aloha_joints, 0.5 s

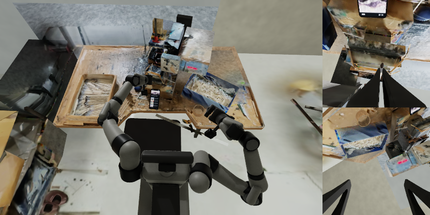R joints 45 70 125 -141 29 -40 -89, 275 -254 436, 76 1 -65, 32 86 39, 89. L joints -58 31 -41 -75 -94 -44 -23, 654 129 245, 66 -20 -72, 16 98 -12, 4. Camera -154 13 1192, 52 2 -86, 2 -100 -1
[-1.006, 0.549, -0.722, -1.314, -1.638, -0.777, -0.404, 0.04, 0.782, 1.229, 2.189, -2.462, 0.509, -0.690, -1.548, 0.99]

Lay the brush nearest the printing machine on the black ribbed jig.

[-1.035, 0.455, -0.684, -1.196, -1.707, -0.801, -0.345, 0.00, 0.782, 1.229, 2.189, -2.462, 0.509, -0.690, -1.548, 0.99]
